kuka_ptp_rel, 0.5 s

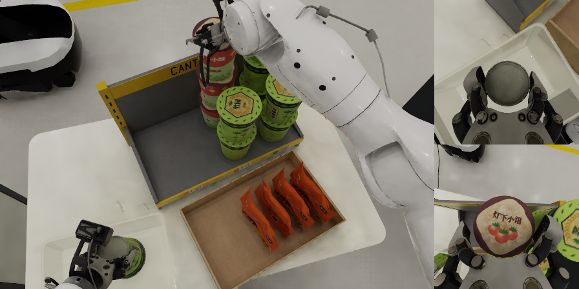R joints 3 -83 24 -44 -26 22 67, 707 -80 400, 69 14 -71, 20 -98 0, 125. L joints 117 -34 -95 -125 41 -6 -44, 380 265 108, 60 -38 -70, -53 -85 0, 83. Camera 196 63 897, 44 -13 -89, -28 -96 0

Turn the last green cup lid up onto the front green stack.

R: PTP_REL {A1 1.64, A2 5.45, A3 1.83, A4 -9.97, A5 1.28, A6 4.19, A7 4.98}
R: GRIP(126.2)
L: PTP_REL {A1 0.17, A2 2.85, A3 -9.08, A4 -5.95, A5 -8.50, A6 1.99, A7 -7.92}
L: GRIP(41.9)
